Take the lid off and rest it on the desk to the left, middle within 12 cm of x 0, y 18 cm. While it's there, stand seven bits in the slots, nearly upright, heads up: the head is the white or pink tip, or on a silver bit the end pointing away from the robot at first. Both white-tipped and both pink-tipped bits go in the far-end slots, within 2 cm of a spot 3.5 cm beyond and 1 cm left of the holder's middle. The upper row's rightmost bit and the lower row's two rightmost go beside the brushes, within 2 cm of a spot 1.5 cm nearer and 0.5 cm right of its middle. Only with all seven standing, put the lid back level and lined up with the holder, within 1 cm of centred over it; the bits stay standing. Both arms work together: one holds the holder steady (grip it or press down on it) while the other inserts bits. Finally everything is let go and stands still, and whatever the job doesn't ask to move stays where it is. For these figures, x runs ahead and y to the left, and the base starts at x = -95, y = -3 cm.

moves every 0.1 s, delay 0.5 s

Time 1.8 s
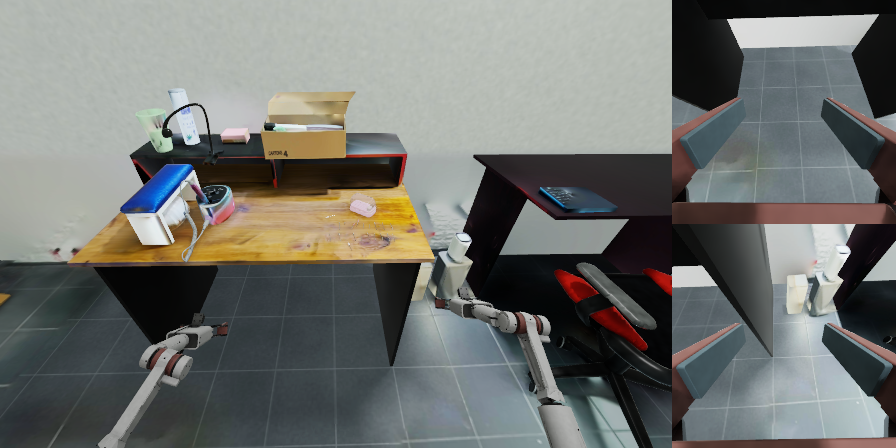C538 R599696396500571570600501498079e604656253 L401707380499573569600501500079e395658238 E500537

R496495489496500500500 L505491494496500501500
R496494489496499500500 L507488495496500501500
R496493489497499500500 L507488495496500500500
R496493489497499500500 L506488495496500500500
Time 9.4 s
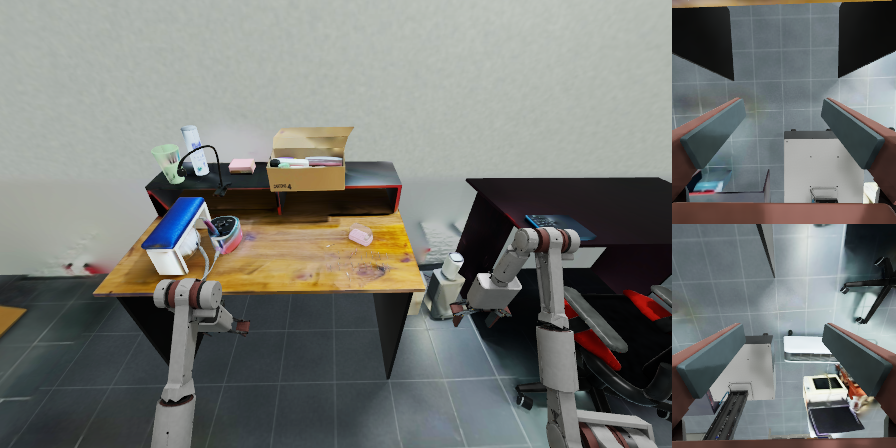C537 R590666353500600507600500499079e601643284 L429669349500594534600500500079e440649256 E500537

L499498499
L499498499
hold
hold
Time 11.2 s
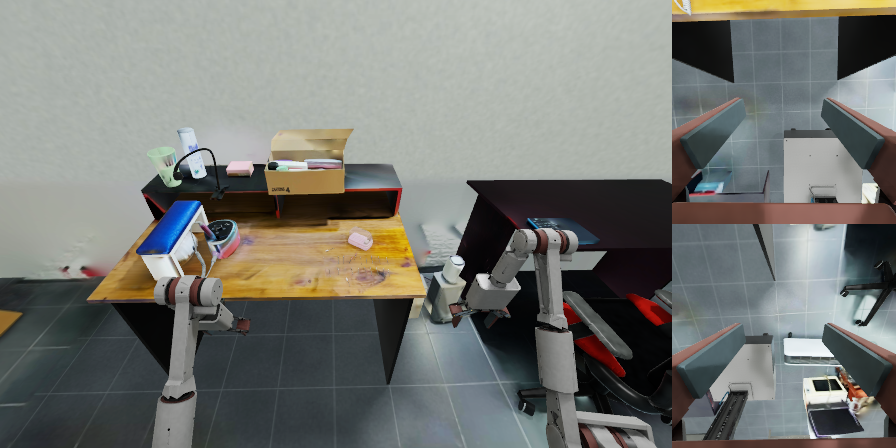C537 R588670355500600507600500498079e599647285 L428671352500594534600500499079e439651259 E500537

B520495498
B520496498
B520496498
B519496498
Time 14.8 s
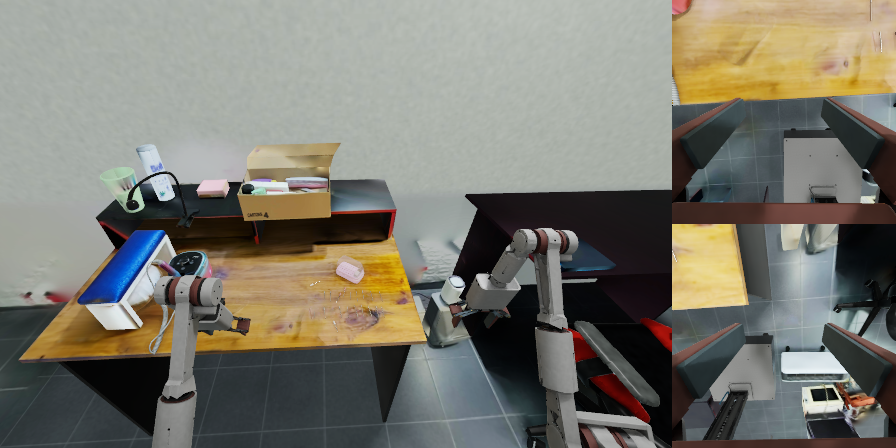C537 R593667357500600507600500501079e606644287 L433668350499594534600500502079e446649257 E500537

B520496498
B520496498
B519496498
B519496499
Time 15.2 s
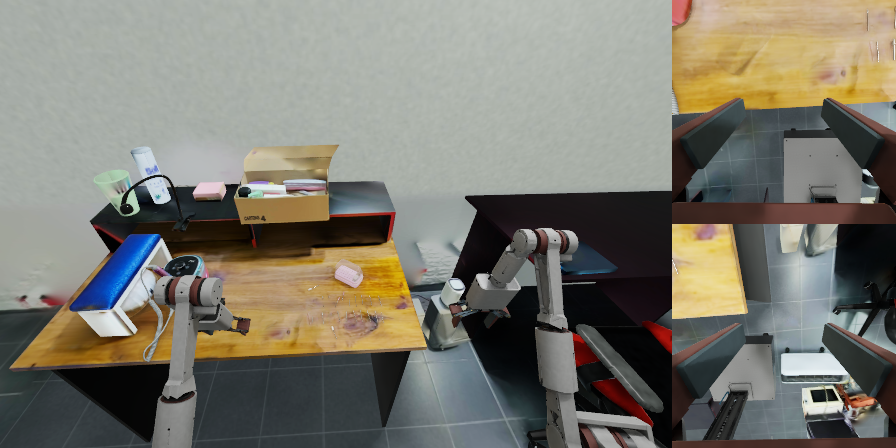C537 R591667355500600507600500498079e602644285 L431668352500594534600500499079e441648260 E500537

B519496499
B519495498
B519495498
B519495498
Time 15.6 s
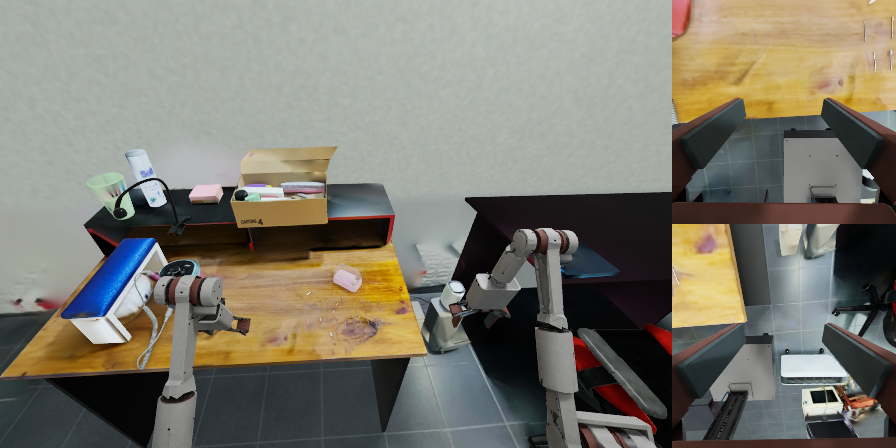C537 R588665356500600507600500498079e599642286 L428666353500594534600500499079e439646260 E500537

B519496498
B519496498
B520496498
B520496498
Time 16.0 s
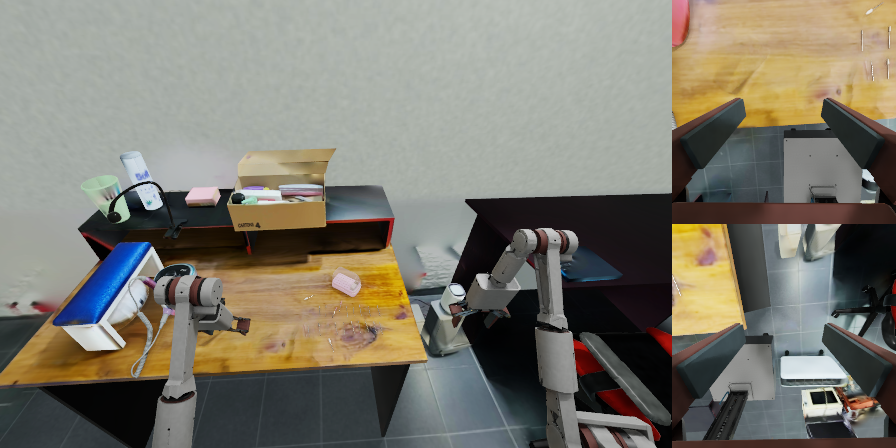C539 R588675358500600507600500501079e601652289 L428677350499594534600500502079e441657258 E500537

B520496498
B519496498
B519496498
B519496499
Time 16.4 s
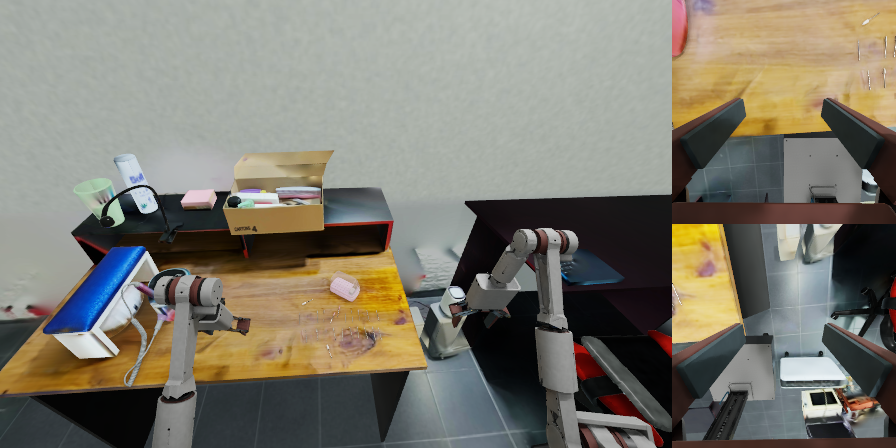C537 R591666356500600507600500498079e601642285 L431667353500594534600500498079e441647261 E500537

B519496499
B519496498
B519496498
B519496498
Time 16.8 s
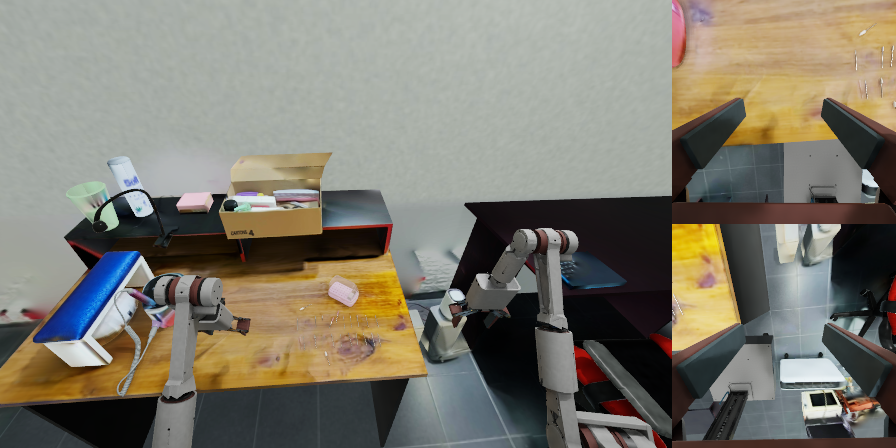C537 R591667357500600507600500498079e602644287 L431668354500594534600500499079e441648261 E500537

B520496498
B520496498
B520495498
B519495498
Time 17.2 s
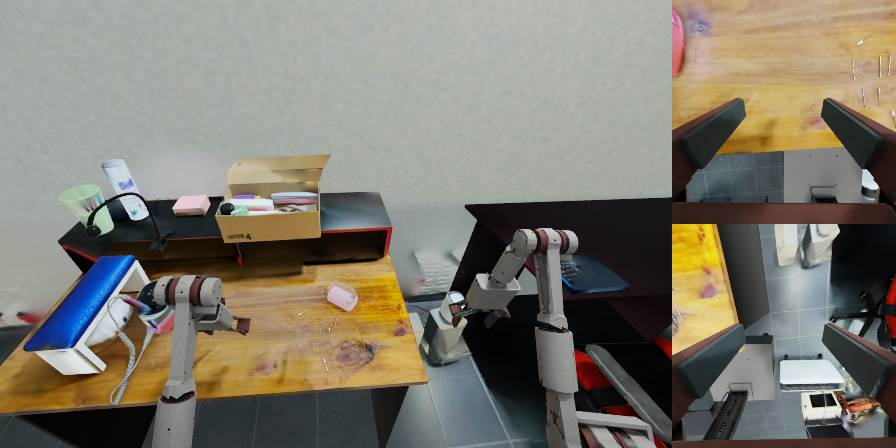C537 R589668357500600507600500499079e600645287 L429669353500594534600500500079e440649260 E500537

B519495498
B519496499
B519496499
B519496498
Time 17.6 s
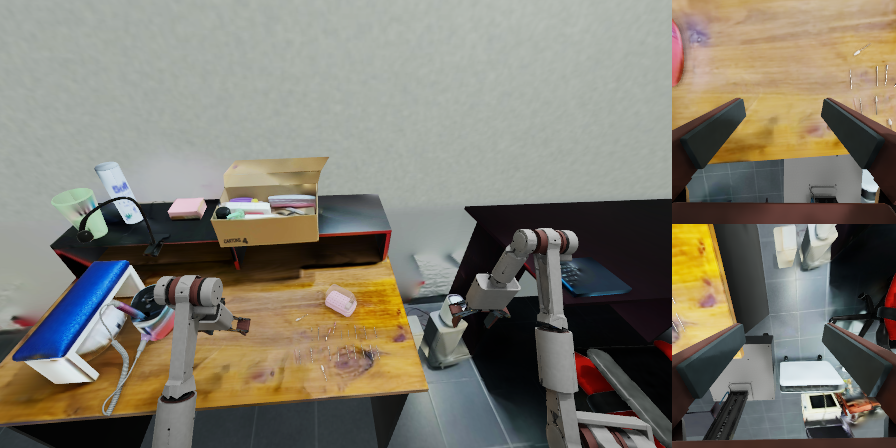C537 R592668356500600507600500499079e603645286 L432670352500594534600500500079e443650259 E500537

B519496498
B519496498
B520496498
B520496498
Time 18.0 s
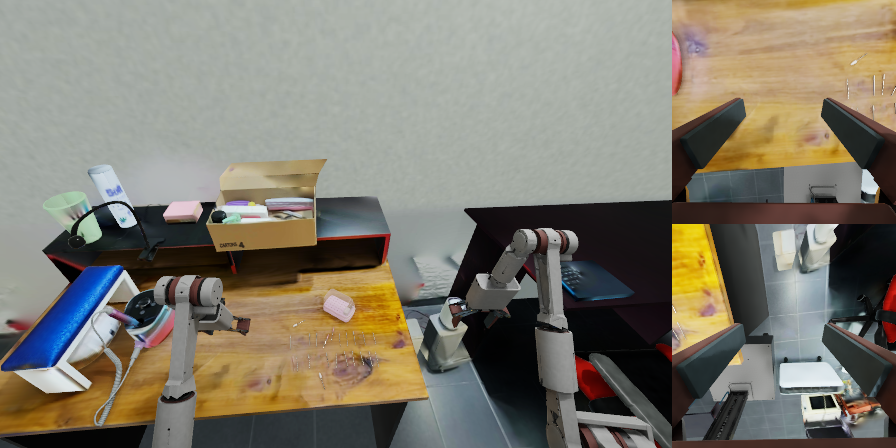C537 R592665356500600507600500499079e604642286 L432666351500594534600500500079e444646258 E500537

B520496498
B520496498
B519496498
B519496499
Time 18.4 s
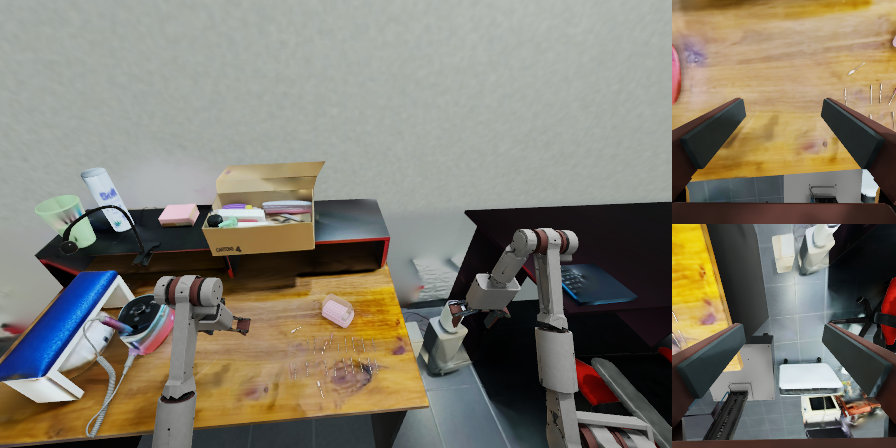C537 R594667357500600507600500499079e605644287 L434668353500594534600500500079e444648260 E500537

B519496498
B519496498
B519496498
B519496498
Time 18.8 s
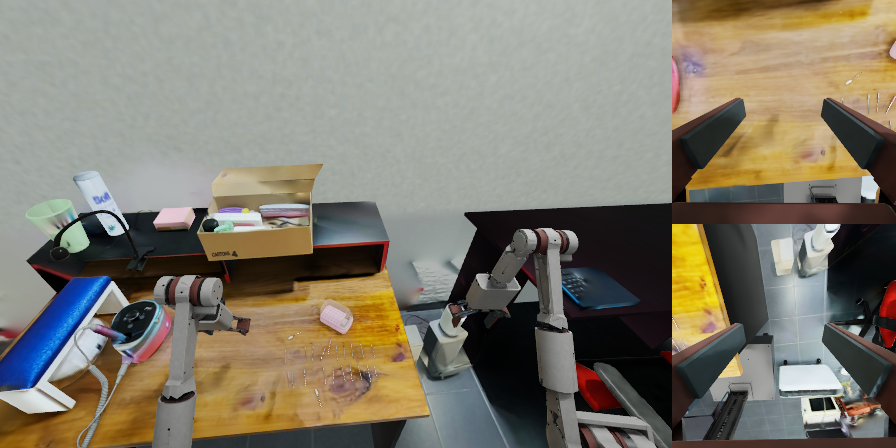C538 R591671356500600507600500499079e602648285 L431672351500594534600500500079e442652259 E500537

B519495498
B519495499
B520495499
B515497499
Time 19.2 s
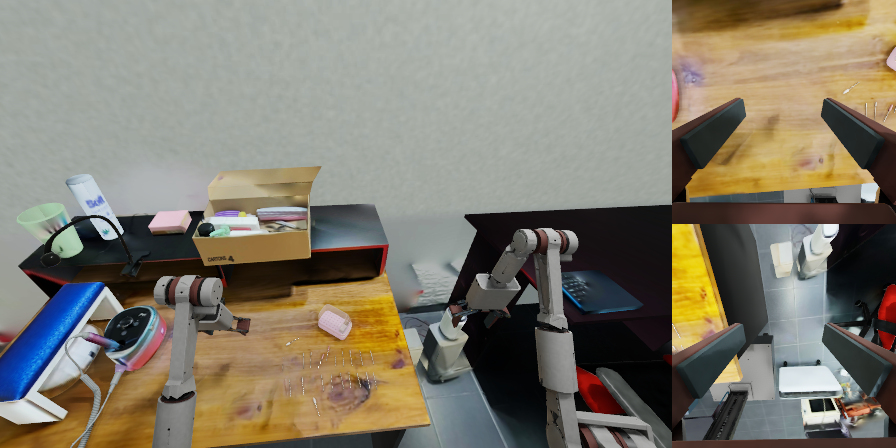C537 R587668356500600507600500499079e599645286 L427669351500594534600500500079e439649259 E500537

B510498499
B505498499
hold
hold
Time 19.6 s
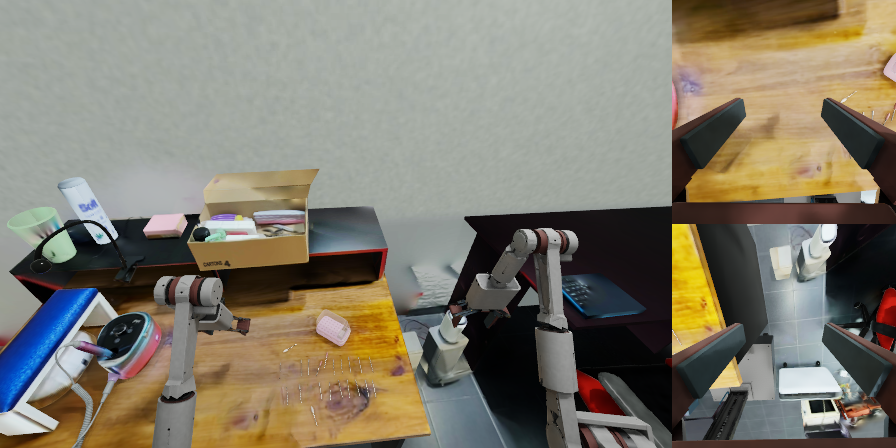C538 R596666357500600507600500499079e607643286 L436667352500594534600500500079e447648259 E500537

hold
hold
E500588
E500588
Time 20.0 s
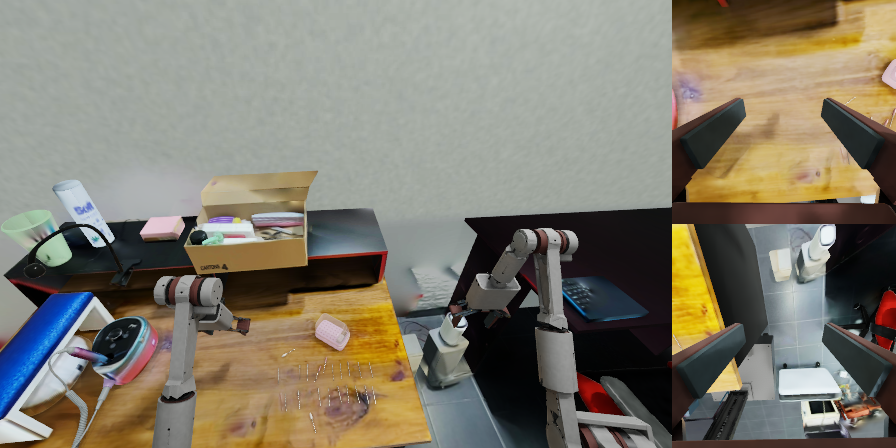C537 R591665357500600507600500499079e602642287 L431666353500594534600500500079e442646260 E500539

E500544
E500508
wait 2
R495500502499494502460 L504500500499497499500
R490500505498489503460 L507500501497495499500
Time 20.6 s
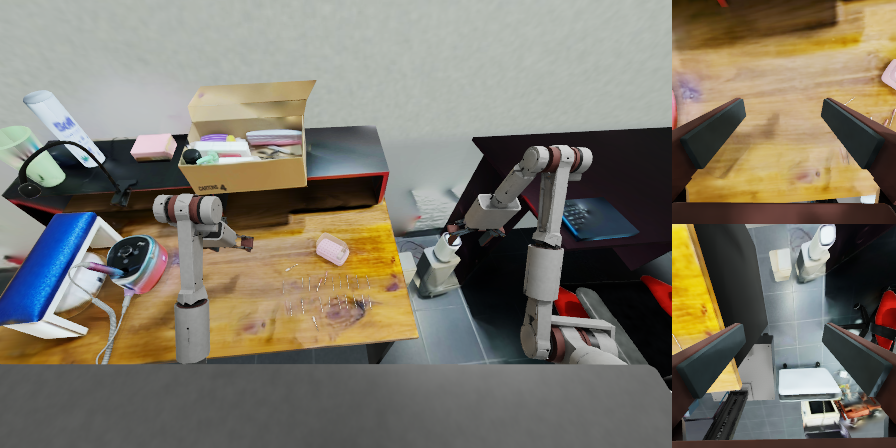C554 R589664353500600507600500499079e600640283 L429665349500594534600500499079e440645257 E500553

R490500505498490503460 L507499502497496499500e486502512
R489499506499489503460 L507498503497496498500e484502513
R488499507498488504466 L505499503497495499500
R490499506498490503480 L506499502498495499500
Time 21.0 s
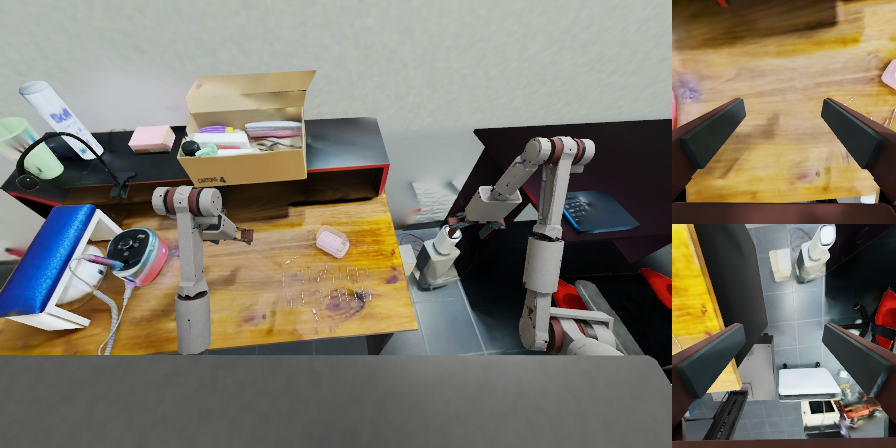C555 R588664355499600506600501501069e599640286 L429665354500594533600499500079e437645262 E500555

R490499506499489503500 L508499502497496499500e488500512
R488499507499488504500 L509500502496495499500e483501515
R490499506499490504500 L505499503498495500500
R490499506500489504500 L507499502498495499500
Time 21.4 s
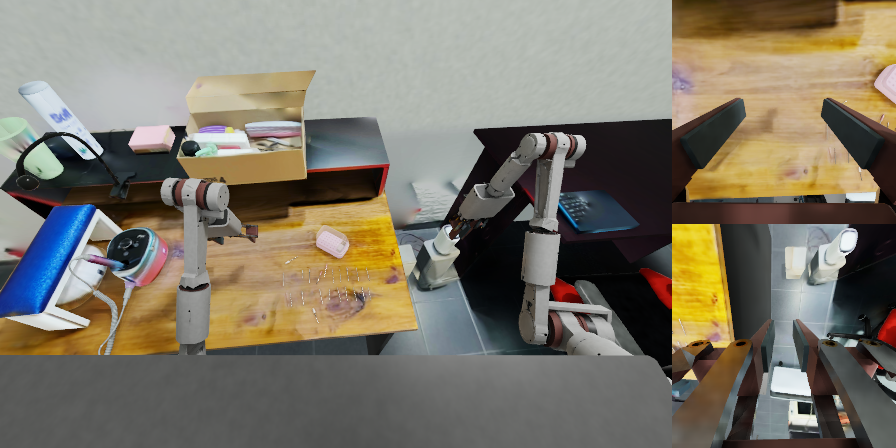C555 R584664355493600502598507519001e600638286 L433664350500596529600497509079e436645262 E500555

R489499506500488504500 L509499502497495498500e491497513
R490500506499490503500 L509499503497495499500e484499515
R489500506500489504500 L506499503497496500500
R488499506500488505500 L510499503497495499500
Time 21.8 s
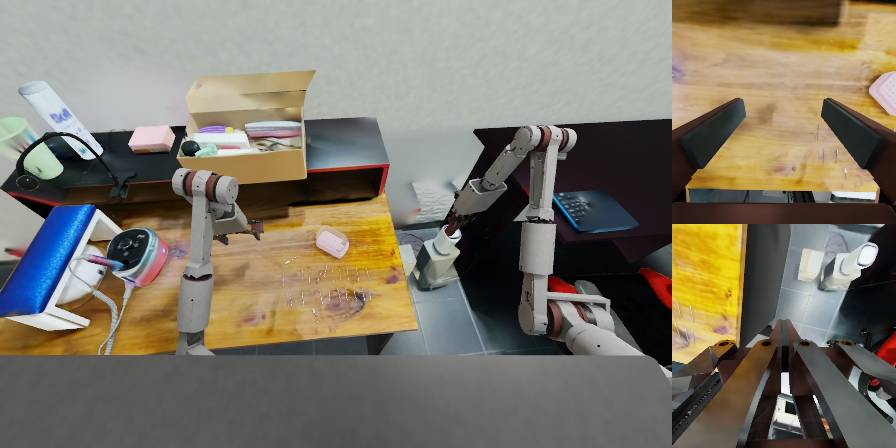C555 R579664358487599499593512534000e600636290 L436665350500597524598496517079e433644267 E500555

R490499505500490504500 L509499503498495499500e491497512
R490499506500490504500 L509499502497495499500e485498514
R488499507500488505500 L507500503497495500500
R489499506501489504500 L508499503498495500500
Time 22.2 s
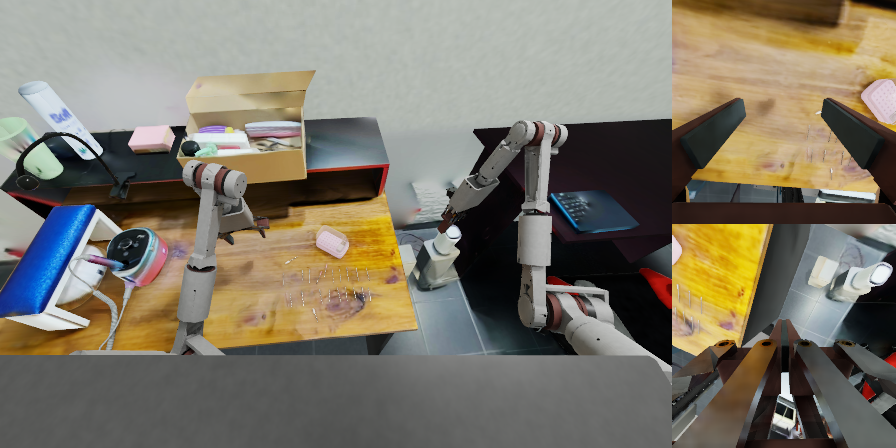C555 R574664360482598496585518550000e600634293 L440664351500598520597495524079e431643271 E500555

R489499506501490504500 L511499502498495499500e494496511
R488500506501489505500 L512499503497495499500e490496514
R490499506501490505500 L507499504497495500500
R490499506501490505500 L510499503498495500500
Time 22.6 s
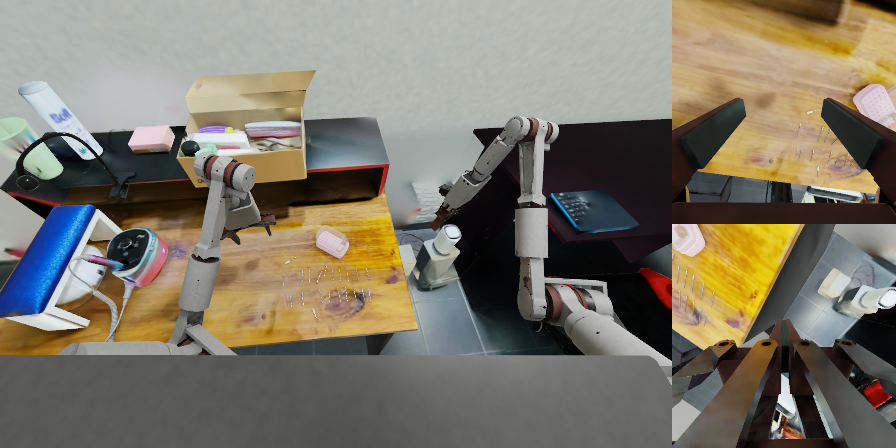C555 R569664363476597492574524563000e600632295 L444665352500599515594495533079e430641276 E500555

R488499507501488506500 L514499503498495500500e495495511
R490499505501490505500 L512499503498495499500e488496514
R490499506502490505500 L508499504498495500500
R489500506502489505500 L512499503498494500500
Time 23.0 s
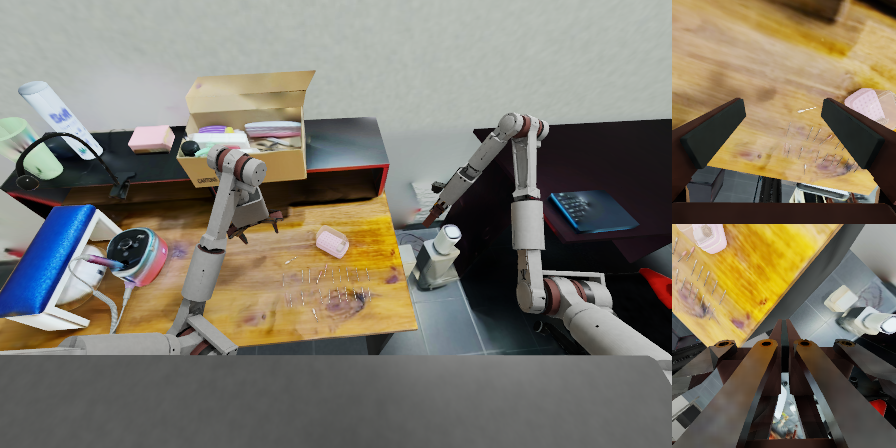C555 R565664365471595490561527574000e599629298 L449664353500599511591496540079e429639280 E500555

R489499505502490505500 L513499503498495500500e496494511
R490499505502491505500 L513499503498495500500e490494513
R490499506502491505500 L511499504499495500500
R489499506502490506500 L513499504499495500500
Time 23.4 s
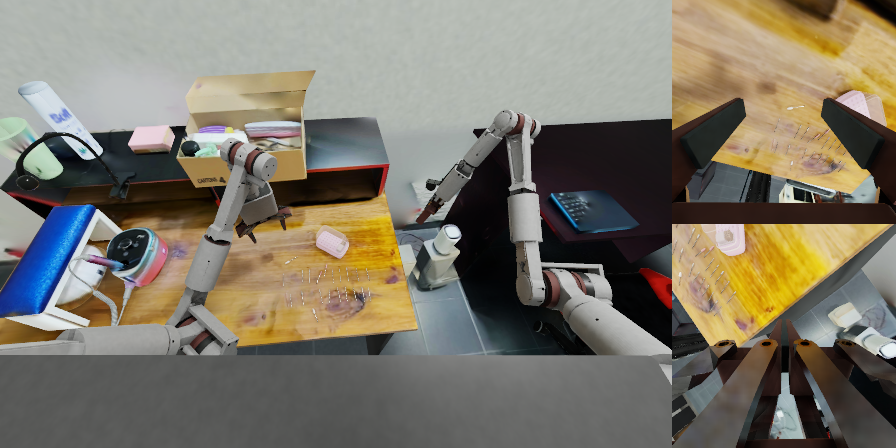C555 R560664368465593486546530584000e599627301 L453665354500600508588496548079e429637284 E500555

R493499504501494503500 L509499502499497500500e492495510
R494499504501495503500 L509499502499497499500e487495513
R491499505502492505500 L508500504499495500500
R490499505503491505500 L513499504499495500500
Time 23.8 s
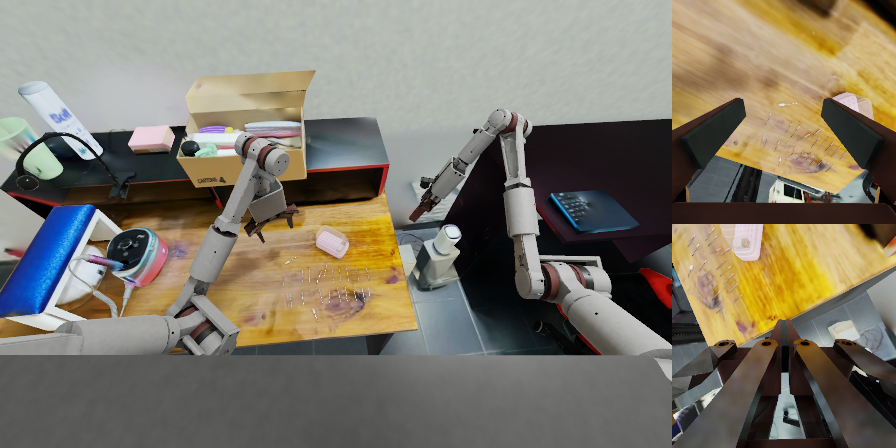C555 R555664370460590483530530590000e598624304 L459665355500600505583498556079e428634288 E500555

R493499503502494504500 L511499502499497500500e493493511
R493500503501494504500 L510499502499497500500e488493513
R492500505502492504500 L510499504500496501500
R491498505503492505500 L513499504500495500500
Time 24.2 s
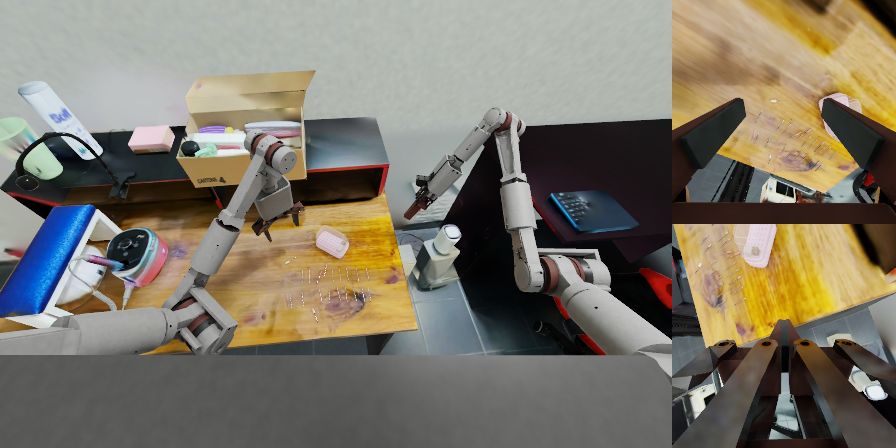C555 R552664372456588481518530594000e597622306 L464665356500600503579498561079e427632292 E500555

R493499504502494505500 L512499502499496500500e496492510
R493499504502494504500 L512500503499496500500e491491514
R492499505503493504500 L511499504500496500500
R491499505503493505500 L512499503500496500500
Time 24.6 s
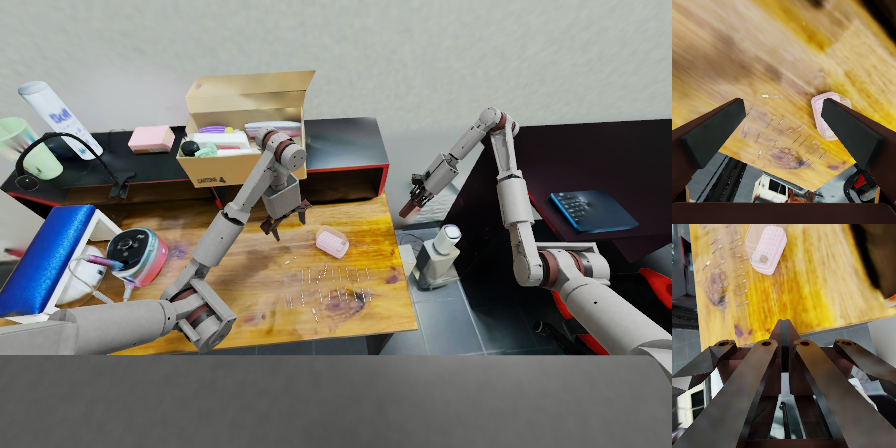C555 R548664374453585478506528596000e596620308 L468665357500600501575499566079e427630296 E500555

R492499504502493505500 L513499503500496500500e499490510
R492499504503493505500 L513499503499496500500e495489513
R492499505503493505500 L512500504500497501500
R491499505503493505500 L513500503500496500500
